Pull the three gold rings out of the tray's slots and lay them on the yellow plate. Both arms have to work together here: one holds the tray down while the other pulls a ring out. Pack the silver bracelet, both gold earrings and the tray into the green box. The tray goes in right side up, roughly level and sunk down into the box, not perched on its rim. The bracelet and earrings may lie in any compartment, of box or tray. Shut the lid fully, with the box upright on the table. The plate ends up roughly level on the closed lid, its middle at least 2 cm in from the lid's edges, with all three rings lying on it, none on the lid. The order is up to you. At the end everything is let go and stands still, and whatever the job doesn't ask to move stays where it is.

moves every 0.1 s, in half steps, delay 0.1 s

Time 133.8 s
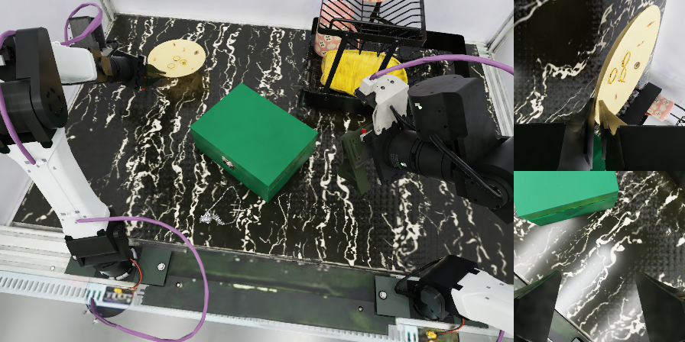C561 R543629326457567560581500558080 L438654407533565569528424558004

R504510498 L584416402503514494496
R502510496 L587430396501514494496
R502510496 L583444394501512494496
R502510496 L580452392501510494496
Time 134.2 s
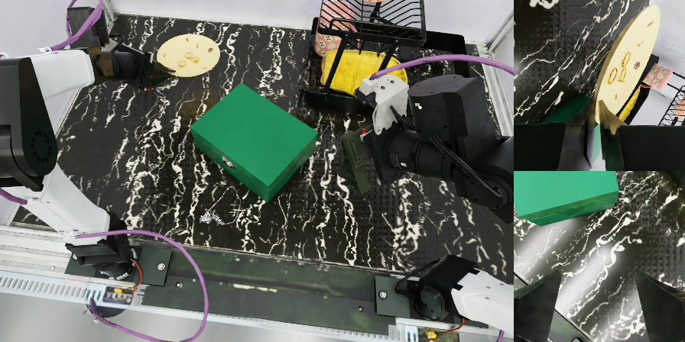C561 R543629326457567560581500558080 L449644394539564566533423555004

R502510496 L579458395502508496496
R504510498 L577464397502506496496
R504510498 L577472399502504498496
R504510498 L575480399500504498496
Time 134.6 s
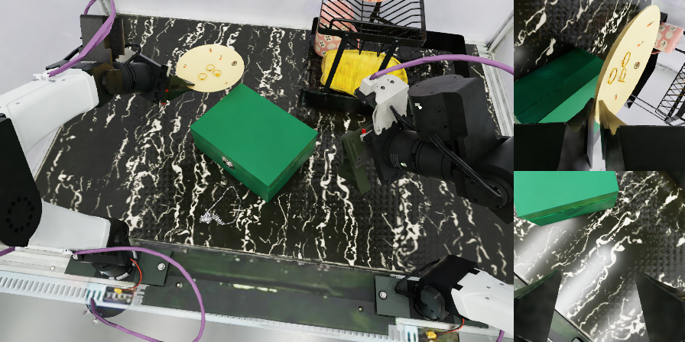C561 R543629326457567560581500558080 L465636375547563562538422550004

R502510496 L572488403500502498496
R502510496 L568494408500500496496
R502510496 L559506419500496496496
R502510496 L552514428500496496496
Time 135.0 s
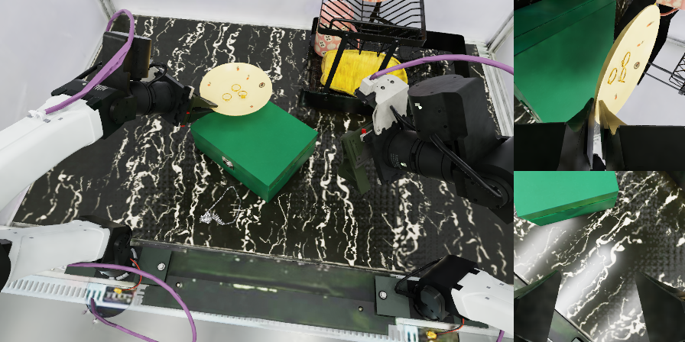C561 R543629326457567560581500558080 L479634358553564556543423547004

R502510496 L538526447502492498496
R504510498 L528532465504490498496
R504510498 L515536486506486495496
R504510498 L507530505509486493496
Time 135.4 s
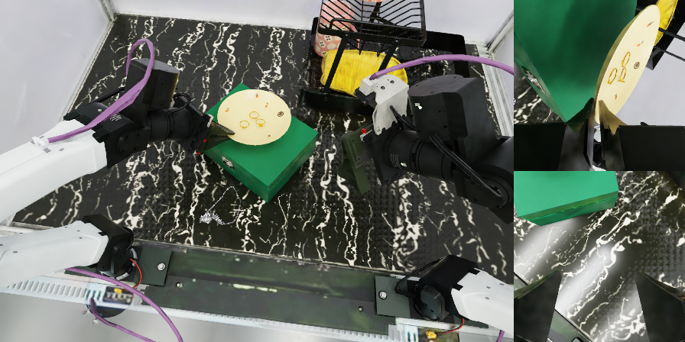C561 R543629326457567560581500558080 L486640348553567552547426548004

R502510496 L502518520511486491496
R502510496 L501510526513488488496
R502510496 L503508526515488488496
R504510498 L502514522513490490496
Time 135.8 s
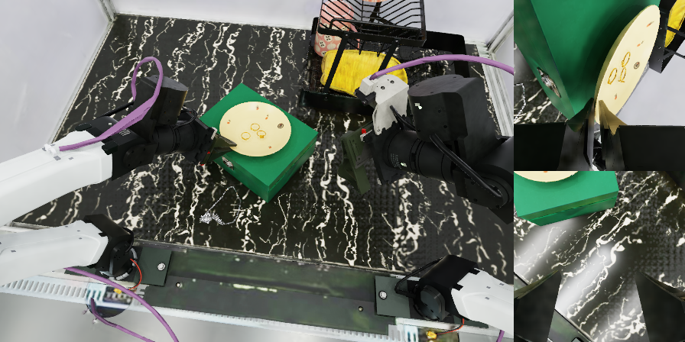C561 R543629326457567560581500558080 L486646346552567553546426549004

R504510498 L502514520511490491496
R504510498 L500514518509490493496
R502510498 L498512514508490495496
R502508496 L495510513506490495496
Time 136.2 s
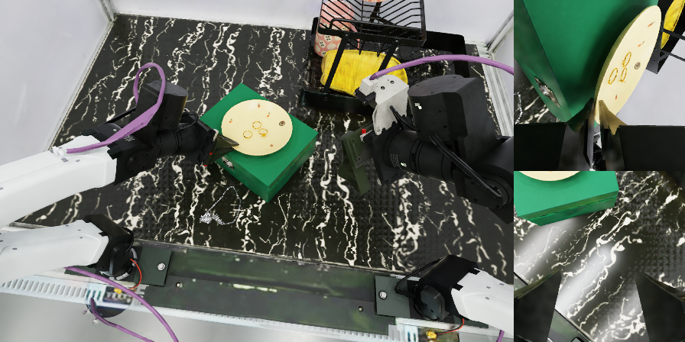C561 R543629326457567560581500558080 L487647348553564555544423546004

R502508498 L493508511504490496496
R502508498 L493508511504490498496
R502506498 L493508509504492498496
R502506498 L493508509504492498496
